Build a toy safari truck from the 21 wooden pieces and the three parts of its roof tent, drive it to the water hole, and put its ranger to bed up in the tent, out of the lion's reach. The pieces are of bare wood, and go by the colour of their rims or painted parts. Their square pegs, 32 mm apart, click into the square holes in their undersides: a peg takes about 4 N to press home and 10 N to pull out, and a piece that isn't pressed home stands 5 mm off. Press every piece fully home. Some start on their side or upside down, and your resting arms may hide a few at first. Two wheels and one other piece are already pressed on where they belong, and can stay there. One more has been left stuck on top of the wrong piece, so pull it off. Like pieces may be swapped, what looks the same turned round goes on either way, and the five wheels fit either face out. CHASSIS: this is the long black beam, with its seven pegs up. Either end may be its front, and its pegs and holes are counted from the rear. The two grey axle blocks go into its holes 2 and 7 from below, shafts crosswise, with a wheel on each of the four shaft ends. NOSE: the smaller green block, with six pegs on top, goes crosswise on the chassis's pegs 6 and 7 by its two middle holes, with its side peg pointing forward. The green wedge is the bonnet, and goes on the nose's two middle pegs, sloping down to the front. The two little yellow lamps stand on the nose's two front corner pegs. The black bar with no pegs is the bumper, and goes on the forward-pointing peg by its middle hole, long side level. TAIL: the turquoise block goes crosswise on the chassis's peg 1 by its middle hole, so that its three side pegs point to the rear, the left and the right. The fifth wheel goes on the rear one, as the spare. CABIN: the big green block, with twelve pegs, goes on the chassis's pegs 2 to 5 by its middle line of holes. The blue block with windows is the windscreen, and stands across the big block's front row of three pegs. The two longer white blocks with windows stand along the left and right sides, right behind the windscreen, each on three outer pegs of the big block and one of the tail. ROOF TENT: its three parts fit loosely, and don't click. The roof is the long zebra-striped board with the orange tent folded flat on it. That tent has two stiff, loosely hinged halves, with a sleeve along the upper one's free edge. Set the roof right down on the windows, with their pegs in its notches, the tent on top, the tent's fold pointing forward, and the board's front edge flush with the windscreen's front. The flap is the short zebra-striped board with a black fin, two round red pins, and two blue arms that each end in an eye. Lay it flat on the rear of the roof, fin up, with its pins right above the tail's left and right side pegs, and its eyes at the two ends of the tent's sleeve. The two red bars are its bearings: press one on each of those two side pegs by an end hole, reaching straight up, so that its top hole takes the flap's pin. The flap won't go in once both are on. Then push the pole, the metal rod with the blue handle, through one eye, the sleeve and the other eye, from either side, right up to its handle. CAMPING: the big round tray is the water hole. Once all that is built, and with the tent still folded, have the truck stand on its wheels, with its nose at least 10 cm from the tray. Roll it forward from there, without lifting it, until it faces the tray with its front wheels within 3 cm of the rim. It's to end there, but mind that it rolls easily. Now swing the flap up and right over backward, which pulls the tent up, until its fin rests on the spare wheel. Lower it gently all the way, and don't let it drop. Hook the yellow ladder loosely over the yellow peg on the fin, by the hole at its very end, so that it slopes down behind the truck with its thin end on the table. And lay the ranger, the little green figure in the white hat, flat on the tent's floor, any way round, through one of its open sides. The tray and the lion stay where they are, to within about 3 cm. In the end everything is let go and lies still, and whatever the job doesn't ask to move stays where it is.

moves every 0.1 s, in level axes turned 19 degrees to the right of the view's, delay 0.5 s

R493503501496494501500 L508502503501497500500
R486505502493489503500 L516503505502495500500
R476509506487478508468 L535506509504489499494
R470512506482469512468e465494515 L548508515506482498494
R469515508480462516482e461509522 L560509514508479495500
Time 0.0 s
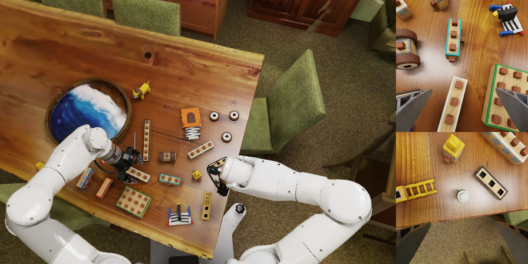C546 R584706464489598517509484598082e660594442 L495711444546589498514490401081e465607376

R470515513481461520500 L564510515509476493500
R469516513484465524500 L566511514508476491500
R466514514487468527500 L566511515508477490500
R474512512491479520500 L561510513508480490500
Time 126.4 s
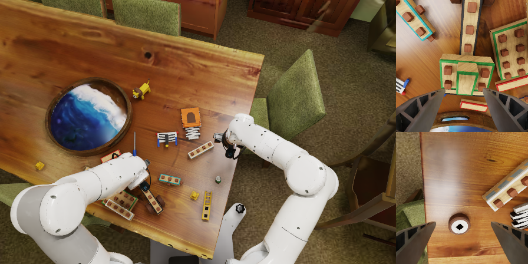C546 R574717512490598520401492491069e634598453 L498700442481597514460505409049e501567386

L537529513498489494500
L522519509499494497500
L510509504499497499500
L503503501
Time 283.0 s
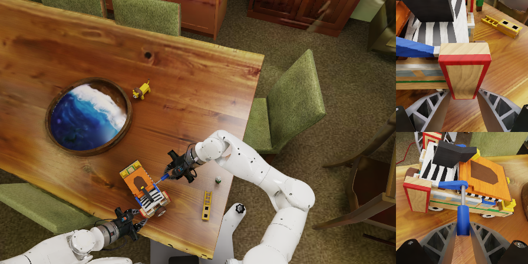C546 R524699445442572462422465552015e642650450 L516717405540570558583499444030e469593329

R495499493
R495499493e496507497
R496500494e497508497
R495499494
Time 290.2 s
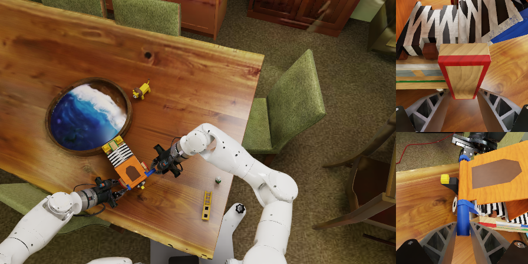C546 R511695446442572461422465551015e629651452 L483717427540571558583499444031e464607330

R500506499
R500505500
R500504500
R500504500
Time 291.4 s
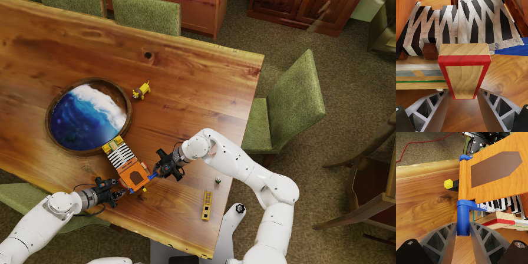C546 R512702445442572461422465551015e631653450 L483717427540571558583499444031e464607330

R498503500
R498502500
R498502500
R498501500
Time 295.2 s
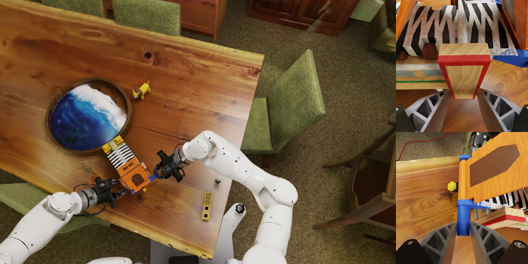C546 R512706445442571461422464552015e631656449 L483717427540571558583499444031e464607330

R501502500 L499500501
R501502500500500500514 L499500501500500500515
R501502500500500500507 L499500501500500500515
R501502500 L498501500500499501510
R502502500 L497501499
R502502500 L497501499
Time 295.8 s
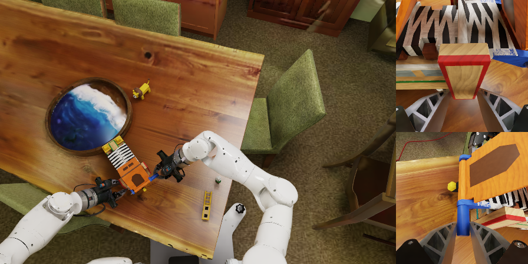C546 R512706445442572461422464552014e631656449 L483717427541571558582499443031e464607330

R501502500 L497501500
L497501500
R506495503 L496492497
R511488506 L495484494
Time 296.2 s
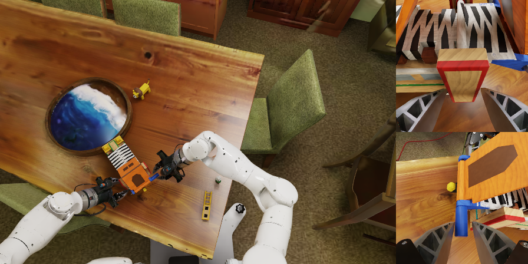C546 R512706445441571462422464552021e631656449 L484717427541570558582499443044e464607330

R523478514501503500500 L491468491499502503506
R533473518501506498500 L488456489498504505506
R550480521502510496500 L479443491497507511500
R560486520502512496500 L475437490496509515500
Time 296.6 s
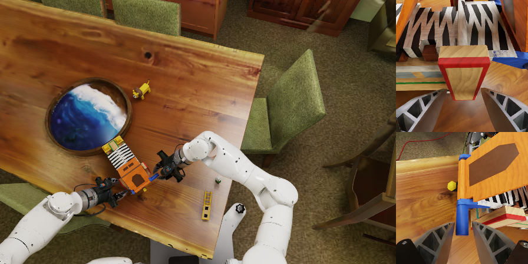C546 R513706445442572461422465551021e633655449 L483716427540570559583500444044e465603330

R567494519502512496500 L473433493495511517500e535451500
R566495517502512497500 L474434493493513518500e534457504
R566497517502512497500 L474433497492517520500
R566498517502512497500 L474432500491520522500
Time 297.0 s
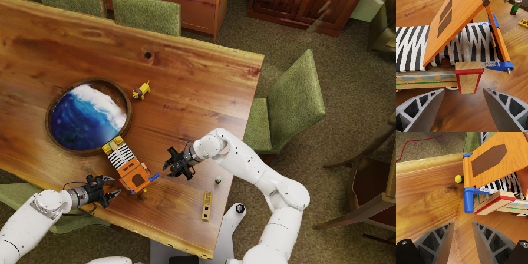C546 R528698452441574467425467558021e645651447 L477699423537576554579504439049e472589328

R566499517501511498500 L480433509489526525500
R566500517501511498500 L487433516487531527500
R563500518502511499500 L505452529486537525500
R560499517502509499500 L518470537486540524500
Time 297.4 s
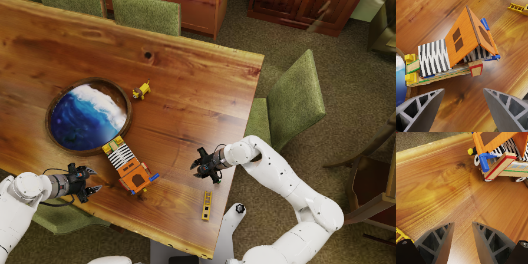C546 R556696460441578480435469570021e669643437 L467671419526588539563515424049e484572330

R544500512501506499500 L537499538487540519500
R529500509500505499500 L549517538488538515500e528488550
R513500503 L556534529489533509500e525493544
R504500502 L556539523492529506500
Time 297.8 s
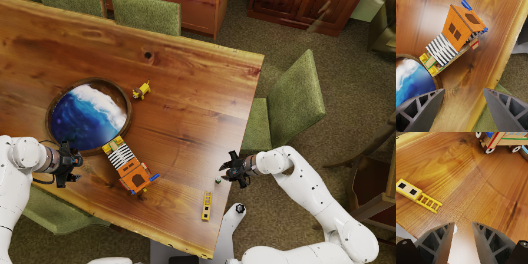C546 R584697467441580491447469579021e685631423 L462646425503599515516514402049e494561343

L556543515493526504500
L557544511494523502500
L556545507495521501500
L557545504496520500500
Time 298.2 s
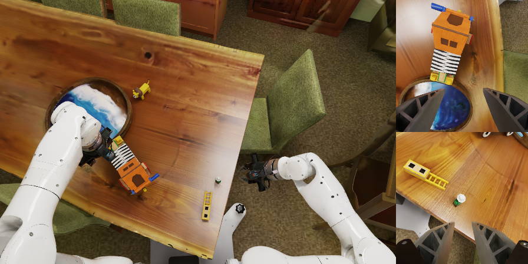C546 R597696471441581496452470582021e691622415 L481651440485599501462495408049e503556362

L557546500496519499500e510511531
L557546498496518498500e510514532
L559545494497517497500
L558544492498517496500
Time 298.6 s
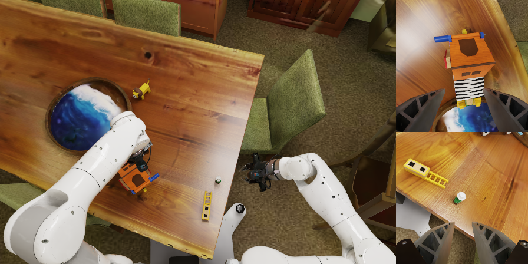C546 R597696471441581495452470582021e691622414 L504669446481598500434487426049e510557376

L557544489497516496500
L557544488497515496500
L558543487498515495500
L557542486499514494500
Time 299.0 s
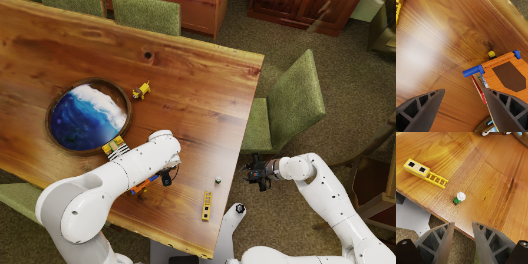C546 R597696471441581495452470582021e691622414 L527687447484599501417487446049e516562389

L553541484499512494500
L550540484498511494500e511534528
L536530488499508496500e502531522
L524520491499505497500
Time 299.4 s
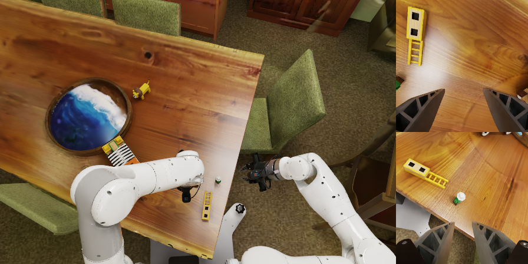C546 R597696471441581495452470582021e691622414 L551705442491600501406492466049e525571402

L511509496
L503503499
hold
hold
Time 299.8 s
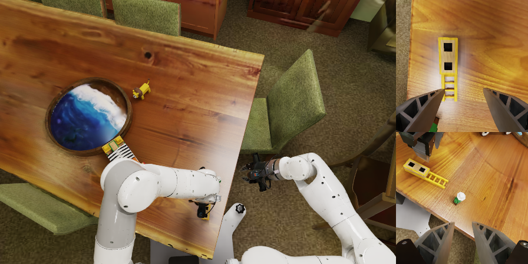C546 R597696471441581495452470582021e691622414 L571721437499600500402499480049e530581411

hold
L502508501
L504515501501500501500
L503522500
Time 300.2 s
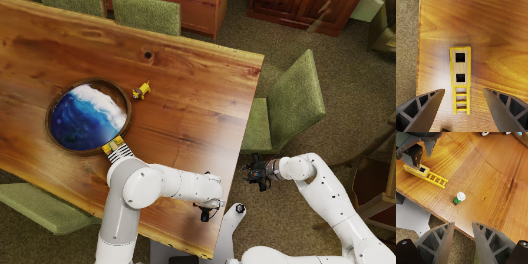C546 R597696471441581495452470582021e691622414 L573723436500600500402500483049e532586414

L501526500e491529514
L499522501e484528513
L501515499
L501506501500500499469
L499502500500500500469
L500501500500500500482
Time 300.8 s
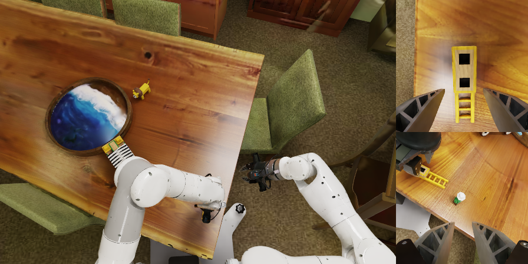C546 R597696471441581495452470582021e691622414 L574731436499600501401499483049e533590416

L500501500500500500488
L500500500500500500488
L500500500500500500488
hold
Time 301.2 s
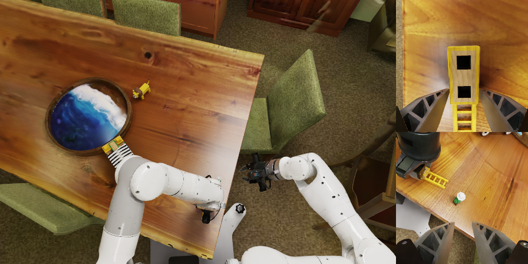C546 R597696471441581495452470582021e691622414 L574735436500600501401500483031e530596419

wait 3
R496492499500501502500 L500493500
R491484498499502504500 L500485500
R485467497496504508523 L499472501501493494490
R480452496494506512523 L499465503502486487490e450482486
R478443496493508515513 L494458511501476478490e424487476
R475440495492509517500 L493454515499470471490
R471442495491508518500 L487452522496468470490
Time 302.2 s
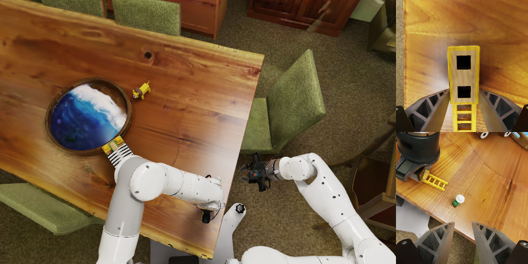C546 R595694470439579495454469583021e691621413 L574732437499600501401500483031e525594417

R468445494490508518500 L486454522492469469490
R469466495491506515500 L484453527489470468490
R471486495493503511500 L484453529487472467490
R478500495495501506500 L482453533485474467490
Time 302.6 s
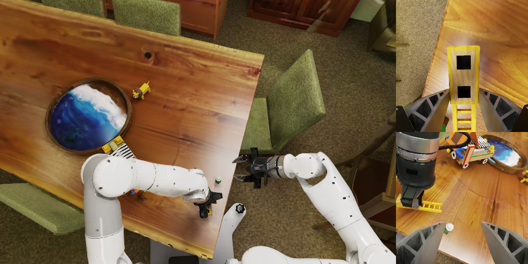C546 R585671468422562495471471591044e692618411 L573715442528596507417528453031e503590408

R485505497 L481452532482477466490
R492504498 L480453533482481469490
R497501498 L481455532483484472490
L487465523488490480490
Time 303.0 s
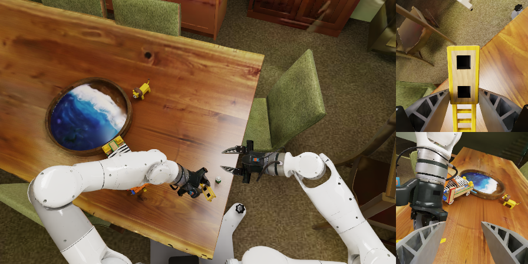C546 R572656467409542496485479597044e692618410 L568695452565574513464547419031e478595392

L491477515493495488490
L497488507497498495490
L499496503
L500498500
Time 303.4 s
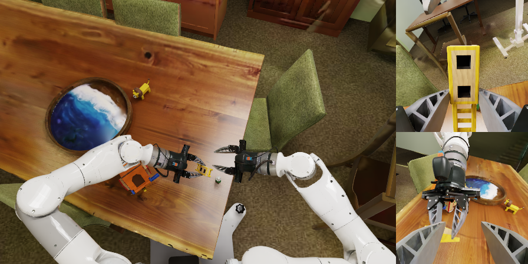C546 R568657466409541495486480597044e692620413 L560675465590540520510525404031e469604385

L501497500
L501497500
L501498500
L501499500
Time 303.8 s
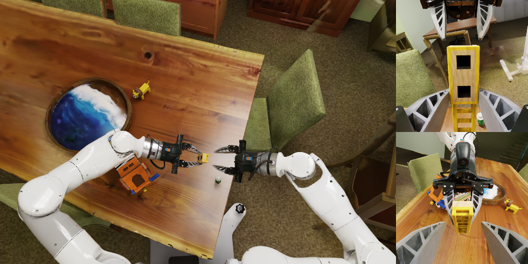C546 R568657466409541495486480597044e692620413 L558671467591535521515520403031e469607385

hold
R495502499501500498500
R489503498501499497500
R483504498
R481507499
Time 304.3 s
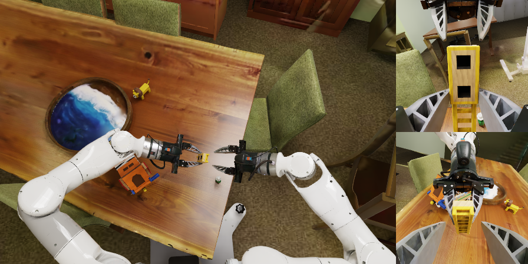C546 R568657466409542495486480597044e691621414 L558670467591535521515520403031e469607385

R485507499
R489507498
R494505499499500500474
R498503499499500500474
R501502500500500500486
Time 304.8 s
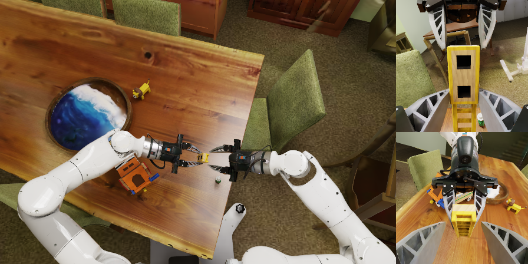C546 R562659465410543495484479597044e690624417 L558670467591534521515520403031e469607385

R501502500500500500488
R501502500500500500488
R501502500500500500488
R501502500
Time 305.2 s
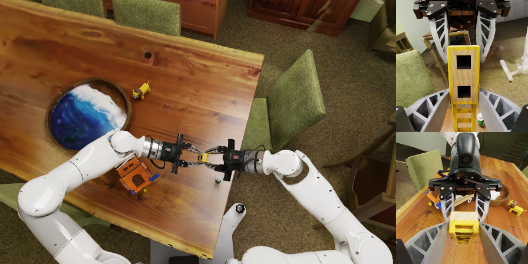C546 R559660465410543494484480597031e689626419 L558670467592534521515520403031e469607385

hold
hold
hold
L499499500500500500514
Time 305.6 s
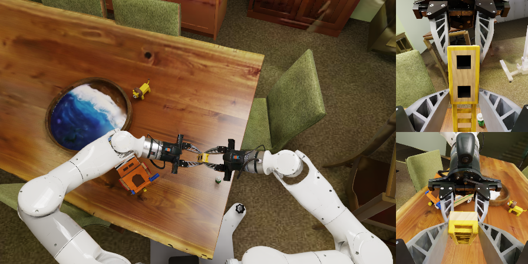C546 R559660465410543494484479597031e689626419 L558670467592534521515520403031e469607385

L499499500500500500514
L500499500500500500510
R499498501
R499498501
R499498501
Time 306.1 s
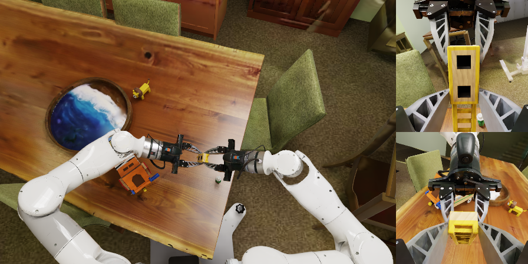C546 R559660465410543494484479596031e689626419 L558670467592534521515520403034e469607385

R499498500
R499498500 L492498498
L485495497
R508496500499501499490 L476494497505501506500
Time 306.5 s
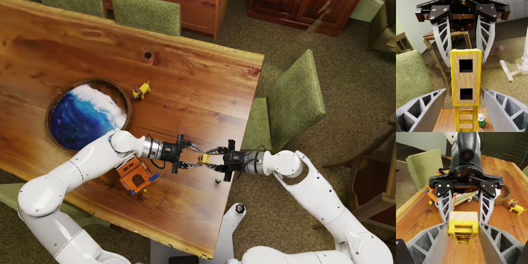C546 R559661465410543494484480597031e689626419 L559670467592534521515520403043e468606384

R516493501 L470494495510503512500
R534498500495503493490 L486505496517508523500
R549504497490506487490 L502519497523511533500
R560513495488509483490 L519527497523516536500
R564520492487510482490 L525532497520519537500
R564526490488511482490 L530536497517522537489
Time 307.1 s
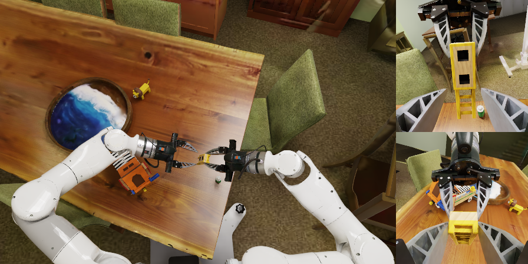C546 R562659465410544494485481597031e690623416 L550668465589541521510528405043e468603381

R563529489488512483490e499462468 L533536498516524537489
R560529488490511484490e495462473 L536540498512526537493
R557527489492510485490 L538541499509527537500
R541520491494507490490 L535540502506526535500
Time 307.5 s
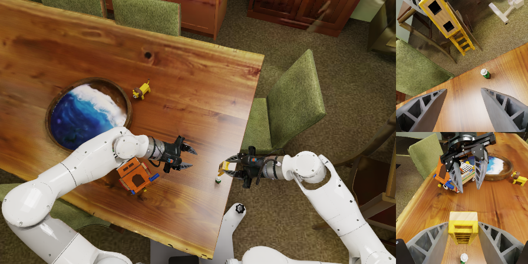C546 R589665462424564495496502600031e693610403 L554681466558578525463552423041e478590386

R527513493495504494490 L534539502504525533500
R514506497498502497490 L525528503502517524500
R506503499 L518518502501511515500
R501501499 L507507504501505507500e515511507
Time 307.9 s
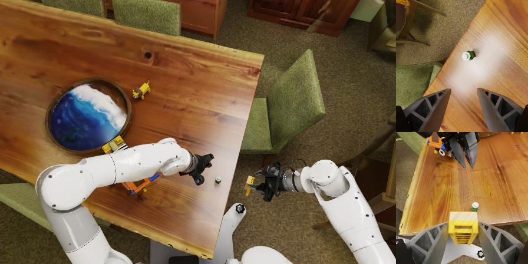C546 R611675459437578497512513598031e693600394 L566695466523594525420533450033e500582401

L503503501e500507504
L501500502
L501500502
hold
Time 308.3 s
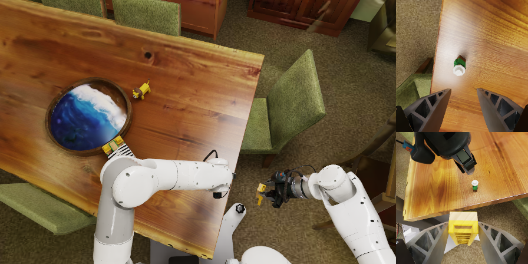C546 R618678457441581497516516597031e692596390 L577707466495597526403502474033e528583413

hold
hold
hold
hold
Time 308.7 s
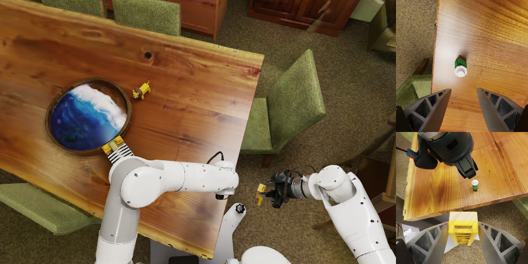C546 R618678457441581496516516597031e692596390 L578709467494596526403500475033e531587415

L502508502
L503517504
L501526504
L499529505e497527513
L498524503e492526511
L499517501
L500507502500499499467
L499502501500500500467
L500500500500500500482
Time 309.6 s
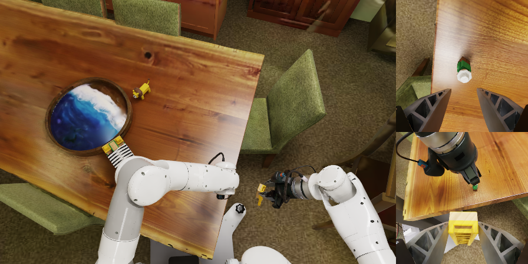C546 R618678457441581496516516597031e692596390 L578719468493596526403500476033e532593418

L500500500500500500489
L500500500500500500489
L500500500500500500489
hold
